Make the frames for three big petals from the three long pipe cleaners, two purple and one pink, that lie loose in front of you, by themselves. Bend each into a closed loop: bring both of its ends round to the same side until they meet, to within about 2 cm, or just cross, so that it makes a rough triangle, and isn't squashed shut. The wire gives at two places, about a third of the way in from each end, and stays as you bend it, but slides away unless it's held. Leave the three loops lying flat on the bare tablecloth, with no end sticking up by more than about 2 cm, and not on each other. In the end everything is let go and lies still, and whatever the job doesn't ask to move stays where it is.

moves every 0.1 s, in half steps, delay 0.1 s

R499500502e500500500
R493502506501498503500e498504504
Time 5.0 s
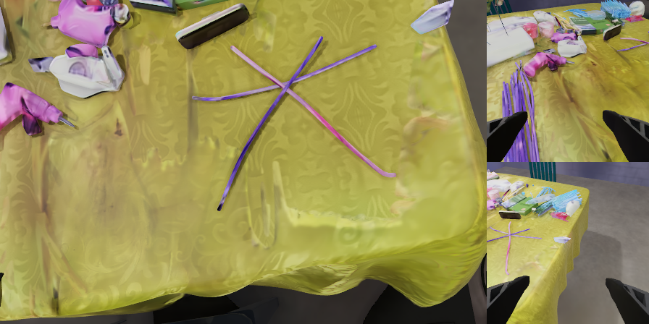C574 R591645292457558570586502551083e594647184 L393678261519559579597500476083e439653157

R485506513502498505500e499508508
R478508521504496506500e497512512
R466510527505494509500e496514518
R459510532504494511500e497518523
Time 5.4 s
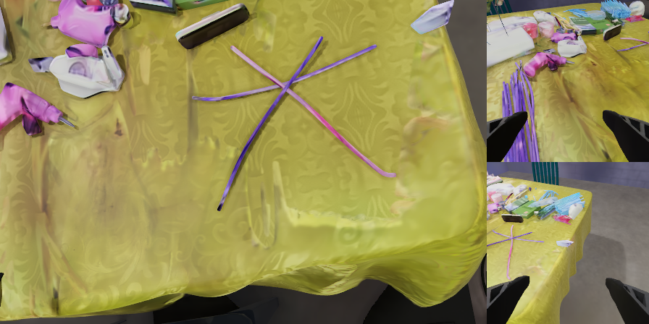C574 R586647295453554570584504554083e594649187 L393678261519559579597500476083e439653157

R451512537505492513500e495520526
R440510541506492516500e495522531
R430510545506490516500e493524536
R420510548506488516500e493526541
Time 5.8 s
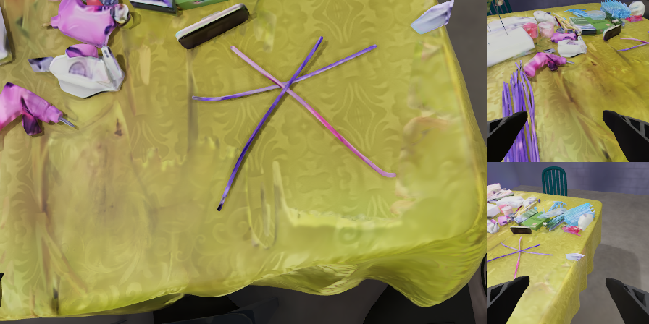C574 R575649304444547569581510558083e593653192 L393678261519559579597500476083e439653157

R411508548505486518500e491526544
R403504547505486518500e492526549
R392500546505484518500e489524550
R383496542505482518500e489522554
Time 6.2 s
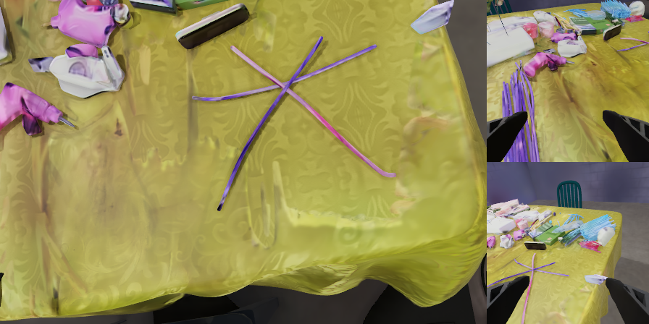C574 R555650313433536565573518566083e591658201 L393678261519559579597500476083e439653157

R375494536504482515500e488522556
R367492529504482515500e486520557
R361490522502480514500e485516559
R356490513501478512500e485514563
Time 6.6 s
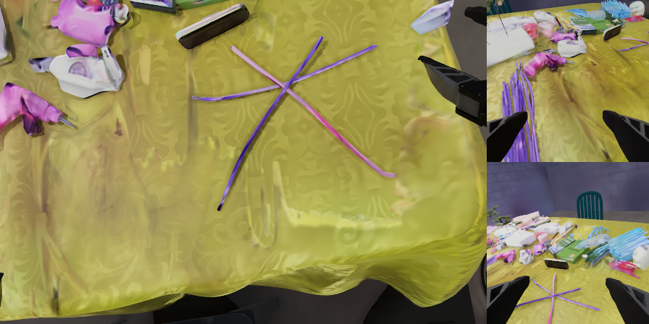C574 R529649320422527556562523575083e588662213 L393678261519559579597500476083e439653157

R354488503502478510500e485510563
R353488492501478507500e485508563
R354492479500478504500e483504563
R356496469501476503500e483500563
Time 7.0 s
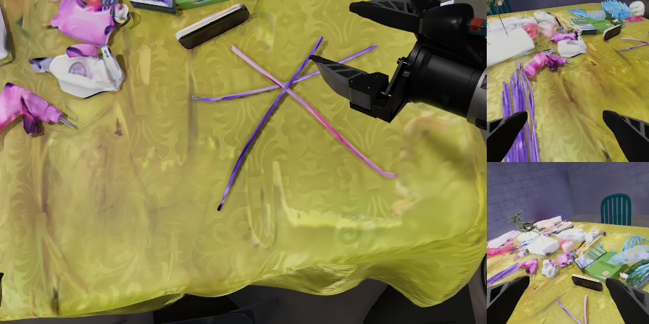C574 R499648319413523545549526583083e585663226 L393678261519559579597500476083e439653157

R361502458501476498500e485496563
R369508451500478496500e485494563
R377514441501478494500e484490561
R389524435500478489500e485488559
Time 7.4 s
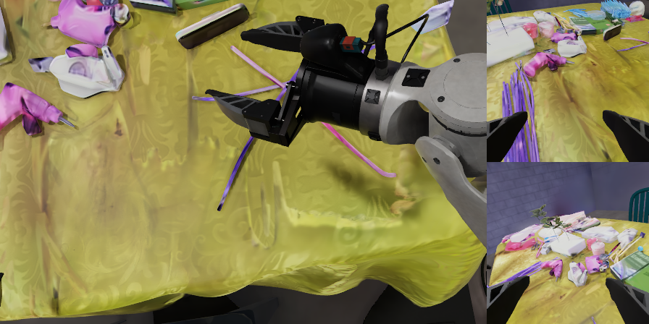C574 R472649310408525531537525590083e582662238 L393678261519559579597500476083e439653157

R399532431501480487500e486484557
R413540429502482486500e489482554
R428550426504482482500e488480552
R439556429504484480500e489480550
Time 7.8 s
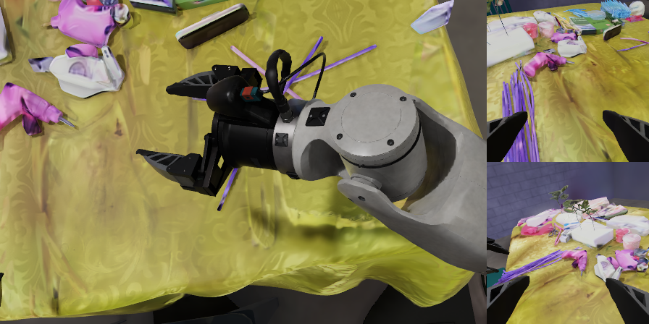C574 R454657296408534519527521594083e579659249 L393678261519559579597500476083e439653157

R451560432504486480500e488478547
R464564438505486478500e491476544
R477568444505488478500e493476541
R489568451505490478500e493476536
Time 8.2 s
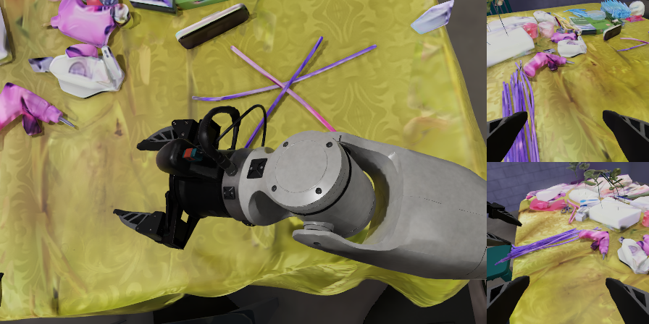C574 R446670283413547513521514597083e577655258 L393678261519559579597500476083e439653157

R498568455507492479500e494478533
R505564463507494479500e496478529
R509560469506494481500e497480527
R514554478507494484500e497480523
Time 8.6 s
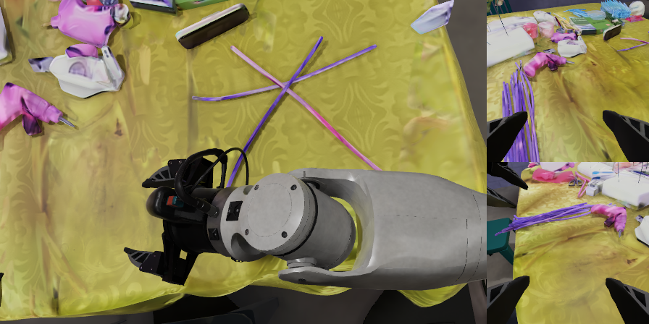C574 R447684275420559511518507598083e576651263 L393678261519559579597500476083e439653157

R515548480506496485500e498482519
R516542488506498487500e497486516
R513532490505498489500e499488513
R511524496503498493500e498492510
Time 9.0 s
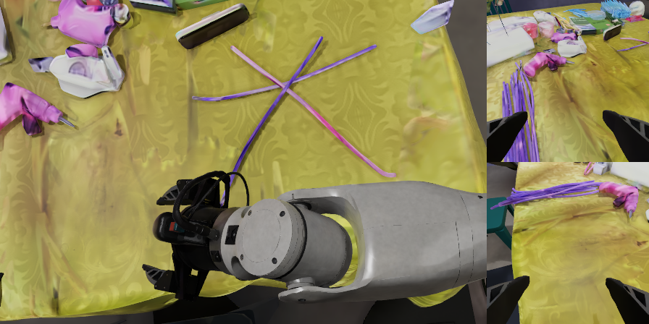C574 R450692272425566512517501599083e575648267 L393678261519559579597500476083e439653157

R506514496e499494506
R503504499e499498502
R503502503
hold
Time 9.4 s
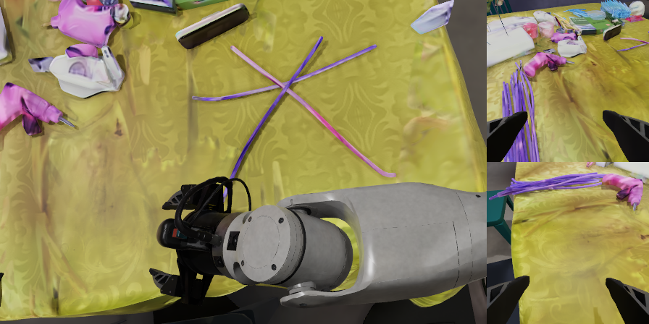C574 R451694271426567512516500599083e576647268 L394678261519559579597500476083e438654158

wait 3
L503500503e499502502
L511500516503502497500e497506507
L522498534507506494500e491510516
L535496550510510491500e487516525
L545492566511512490500e484520532
L557488578515514487500e480522539
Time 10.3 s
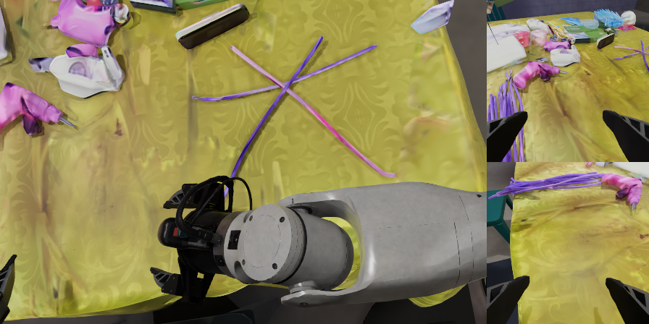C574 R451694271426566512516500599083e576647268 L400677270527552581595497470083e436657162

L571482586515518485500e478524545
L581478593515522485500e477526553
L591470597517524486500e473526560
L600466595517526486500e474522565
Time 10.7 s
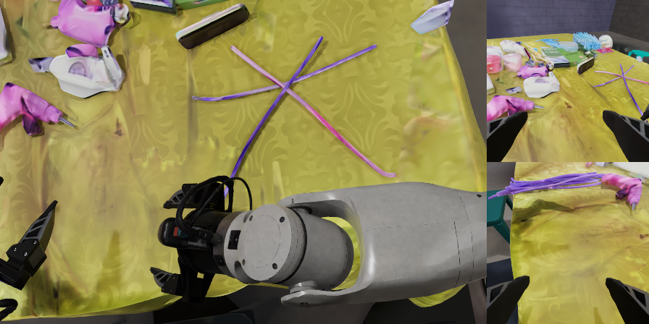C574 R451694271426566512516500599083e576647268 L417673289544539581589491455083e431661173

L612460593515528487500e469518570
L621456588512530488500e467514575
L627456578511532490500e467510579
L629458568510532493500e468504582
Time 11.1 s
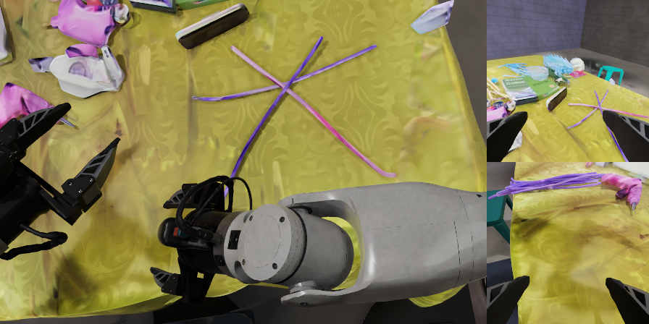C574 R451694271426566512516500599083e576647268 L442664307564527572576489436083e425664188

L630462557508534497500e465498583
L628466546504534500500e465490583
L623476534503532503500e466484581
L617486523501530507500e467478579
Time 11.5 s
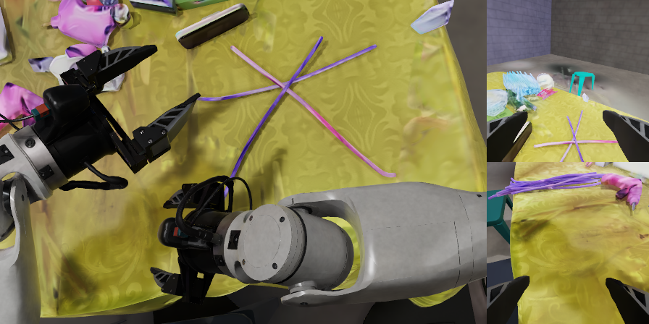C574 R451694271426566512516500599083e576647268 L469657317580524555559491419083e418663205

L607498515498528510500e466470577
L593510506495526515500e466464572
L578524502494524519500e467460569
L562534499493520521500e470456563
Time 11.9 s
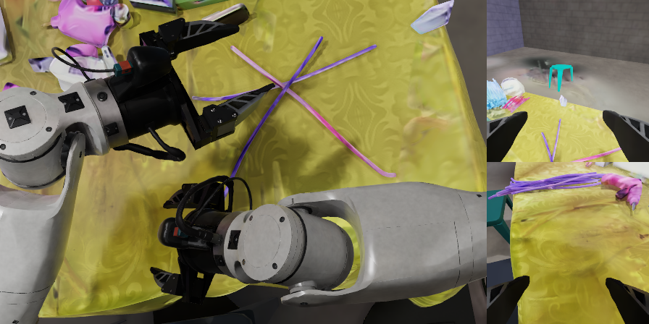C574 R451694271426566512516500599083e576647268 L489658319586533538543494410083e411656220

L543544497494516524500e471452555
L525550498493512525500e472450549
L509556500492508527500e473450545
L493558501492506527500e476450540
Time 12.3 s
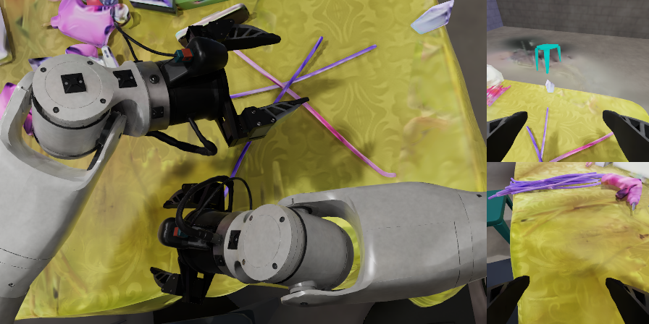C574 R451694271426566512516500599083e576647268 L495668318582550528535496406083e405646231

L479558504492504527500e477450532
L467556505493500525500e479452528
L460552506494498524500e480454520
L453550508494496524500e482458516
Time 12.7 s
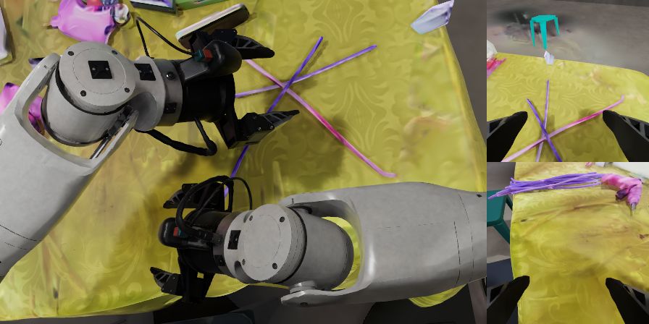C574 R451694271426566512516500599083e576647268 L490680319572565524534498406083e401637237

L451542507495496522500e485462513
L454536506495496517500e487466510
L457528507496494514500e489472506
L462522507497496512500e492478503
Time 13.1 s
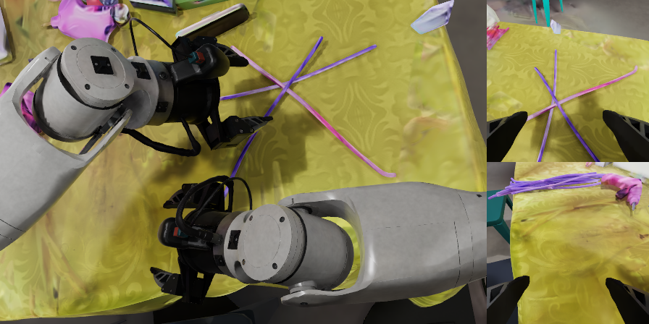C574 R451694271426566512516500599083e576647268 L481688320562575524537499407083e398630239

L471516502498496510500e495484502
L482510501499498506500e496490500
L494504499e498496499
hold
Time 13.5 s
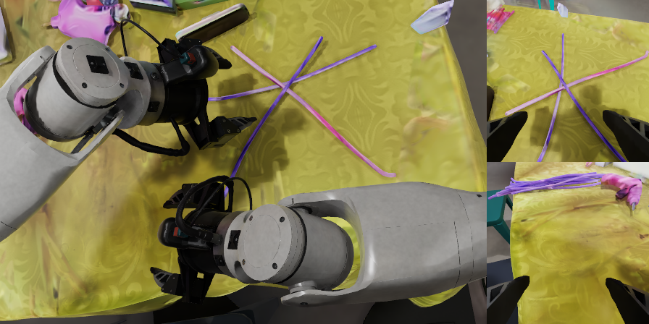C574 R451694271426566512516500599083e576647268 L477690321558578524539500408083e397627239

hold
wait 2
R500500500501500498460 L508506497495488507460
R500500500501500498460 L518512493487476514460
R498498499500500500460 L525506489492484508462
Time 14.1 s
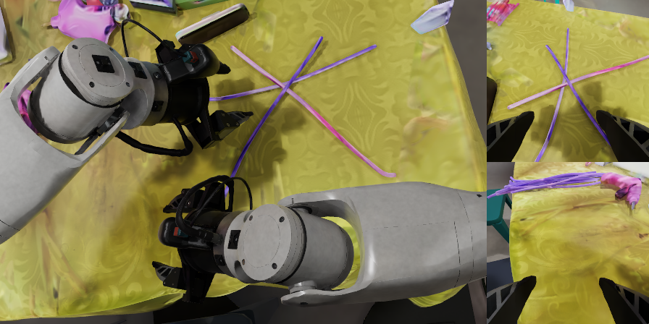C574 R451694272427567512516500599049e576647268 L478692320551582526547498412049e399629240

R497498497498500499460 L519508491492484508481
R499498497498500499463 L512518492487474514492
R500500500500500500480e500488511 L518508493492484508500e516504518
Re499488513 L514512493492484508500e508478527
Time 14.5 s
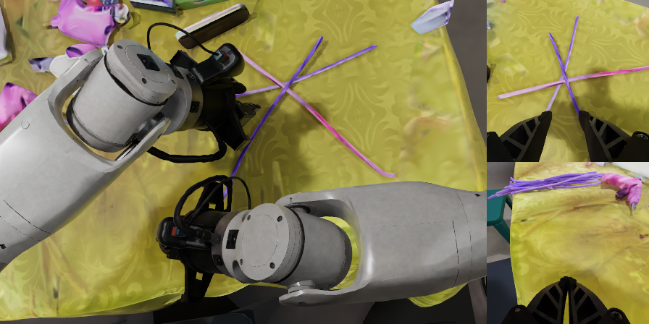C574 R450693271426567512516501599000e575647268 L482694319543587527558496419030e403632244

L506518496489476515500
L512514492491486511500
L505514498493486510500
L503520499493480512500
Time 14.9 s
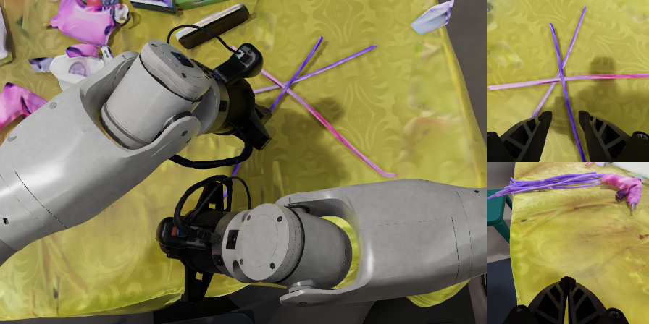C574 R451694271427567512516500599000e575646269 L482697318531591526570497429030e406628250

L509520495493484512500
L504518495491484511500e523488528
L501518498491486509500e521484527
Re498490510 L499514502494488508500
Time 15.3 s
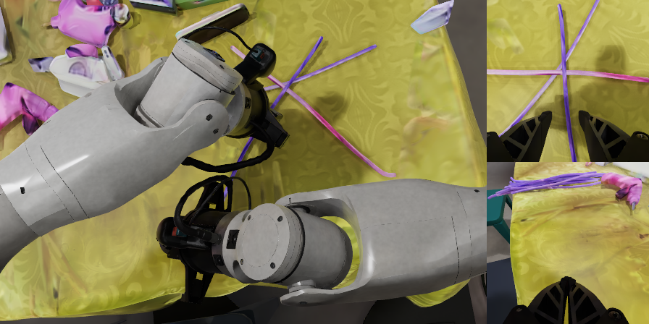C574 R451694271427567512516500599000e575645269 L484701317521595524578498438030e410626255

Re498488510 L500514500494488508500
L503512497496490505500
L503512497e507468518
L501512498e505458519
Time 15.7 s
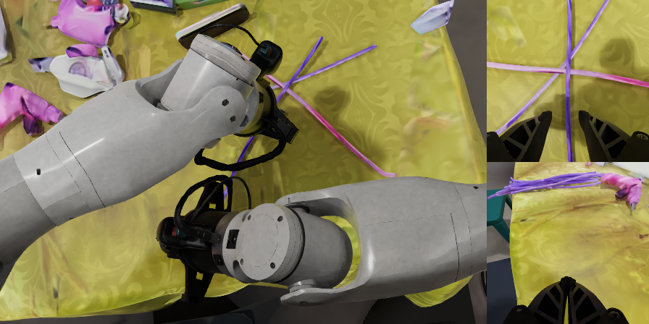C574 R451694271427567512516500599000e575644270 L484704317517596522582499444030e413625258

L497506503
L499510497499498502500
L501510498e508478512
L502510496e509470515
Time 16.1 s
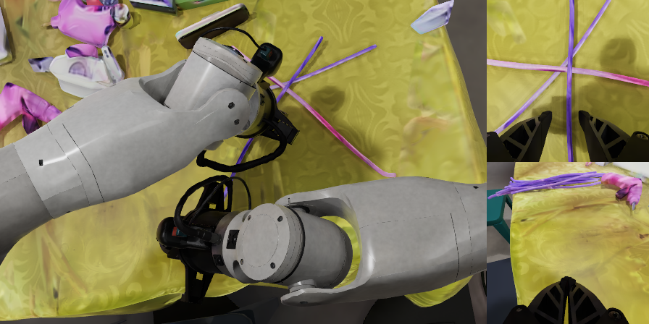C574 R451694271427567512516500599000e575644270 L484705317516596522583499444030e414620260

L497504501
L501506498
L503506497
L503506499e510476513
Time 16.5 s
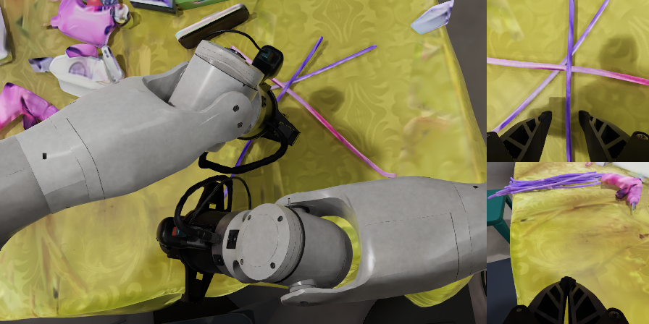C574 R451694271427567512516500599000e575644271 L484706317515596522583500444030e415616262

Re499492508 L501508498e511472514
Re499490508 L497504501
L499506497497498501500
L503506497
